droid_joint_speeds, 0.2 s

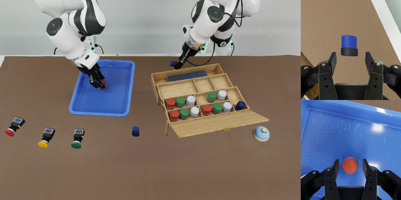R joints 11 -15 10 -158 38 143 -108, 352 -221 40, -6 34 -94, 99 15 0, 52. L joints -34 -24 -15 -168 -42 143 108, 222 148 22, -15 -29 -94, -89 46 -1, 53. Camera 1050 -25 873, -58 2 -81, 2 100 1

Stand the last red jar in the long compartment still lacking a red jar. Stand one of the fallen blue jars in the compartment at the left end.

[0.00, -0.01, 0.00, -0.01, 0.00, 0.00, 0.00, 0.40, 0.00, 0.01, 0.01, 0.00, 0.01, 0.00, 0.00, 0.39]
